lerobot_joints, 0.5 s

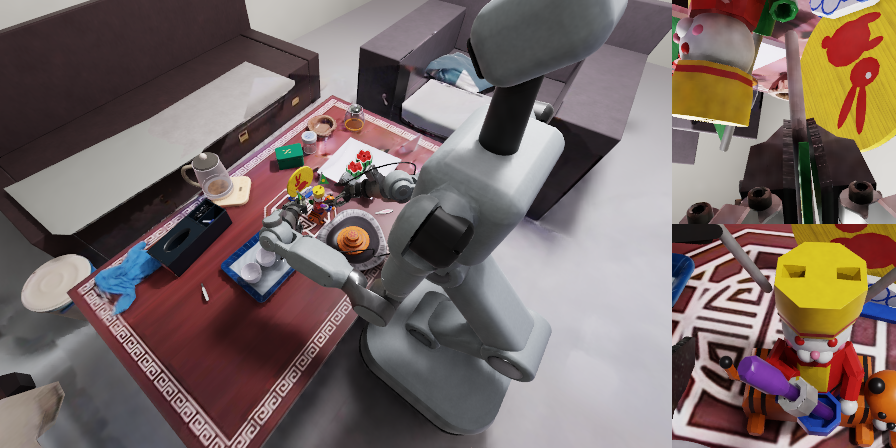R joints -68 68 -11 119 32 -35 38, 444 -5 166, 80 22 -56, 26 -96 -1, 97. L joints 56 -85 -40 -92 -160 -28 -75, 510 73 162, 44 -79 -43, 80 56 -20, 6. Camera -49 535 1035, 36 -43 -83, -76 -65 0
{"right_j1.pos": -68.4, "right_j2.pos": 68.3, "right_j3.pos": -10.9, "right_j4.pos": 118.7, "right_j5.pos": 31.9, "right_j6.pos": -35.0, "right_j7.pos": 37.9, "right_grip.pos": 96, "left_j1.pos": 55.6, "left_j2.pos": -85.0, "left_j3.pos": -39.6, "left_j4.pos": -91.7, "left_j5.pos": -160.5, "left_j6.pos": -28.4, "left_j7.pos": -75.1, "left_grip.pos": 6}

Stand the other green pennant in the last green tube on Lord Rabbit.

{"right_j1.pos": -66.0, "right_j2.pos": 66.8, "right_j3.pos": -13.5, "right_j4.pos": 119.1, "right_j5.pos": 35.2, "right_j6.pos": -35.0, "right_j7.pos": 42.0, "right_grip.pos": 97, "left_j1.pos": 56.2, "left_j2.pos": -86.2, "left_j3.pos": -39.7, "left_j4.pos": -91.3, "left_j5.pos": -160.7, "left_j6.pos": -28.3, "left_j7.pos": -74.2, "left_grip.pos": 0}
